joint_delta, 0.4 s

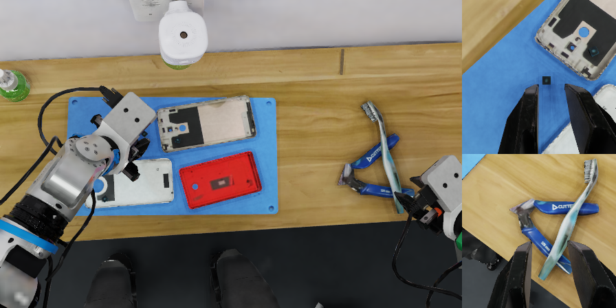R joints 3 -53 -9 15 14 17 58, 237 -299 88, 48 43 -77, 65 -76 -2, 29. L joints -42 30 -39 20 -24 45 -19, 317 98 32, 41 -35 -84, -65 -76 1, 21. Camera 144 9 864, 18 -6 -98, 1 -100 6

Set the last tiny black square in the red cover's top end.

R500500500500500500500501 L496498504506496498500499
